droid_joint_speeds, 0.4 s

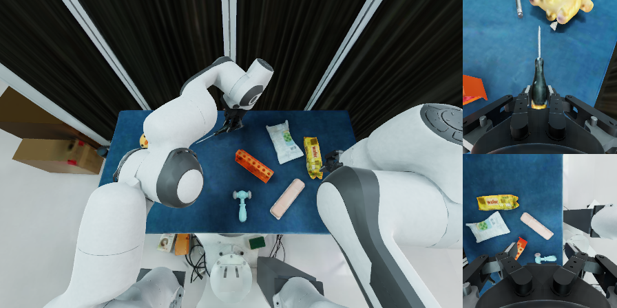R joints 0 -41 1 -153 1 113 46, 333 -246 314, 1 0 -100, -100 1 -1, 85. L joints -7 64 -30 -56 41 91 158, 662 48 63, -21 38 -90, 86 50 1, 28. Camera 193 5 829, 39 2 -92, 6 -100 0

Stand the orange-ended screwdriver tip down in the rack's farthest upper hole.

[0.00, 0.00, 0.00, 0.00, 0.00, 0.00, 0.00, 0.00, 0.40, -0.44, -0.20, -0.43, -0.30, 0.31, -0.34, 1.00]
